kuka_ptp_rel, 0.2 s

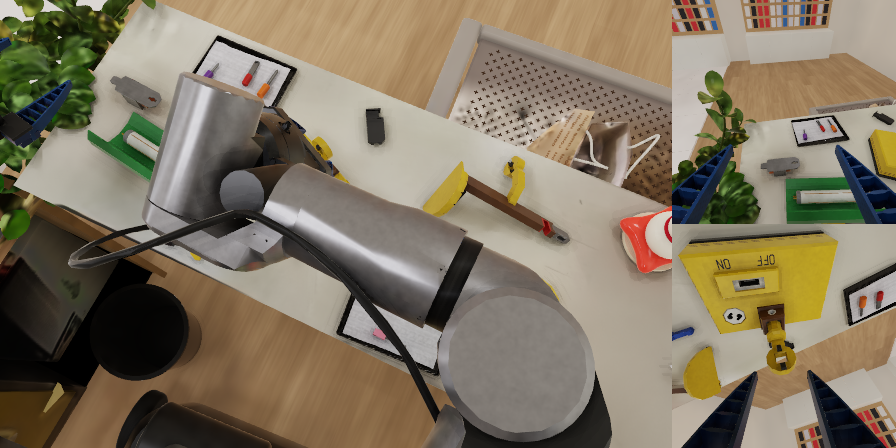R joints -103 -39 81 -97 113 -84 28, 483 -30 161, 50 -10 -86, 48 85 19, 49. L joints 5 30 31 -134 -119 -58 -77, 435 321 220, 93 -25 -28, -25 -97 0, 101. Camera 228 -157 758, 27 10 -96, 35 -94 0

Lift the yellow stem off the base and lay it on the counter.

R: PTP_REL {A1 -0.03, A2 -0.20, A3 0.05, A4 -0.27, A5 -0.15, A6 0.11, A7 0.36}
R: GRIP(48.3)
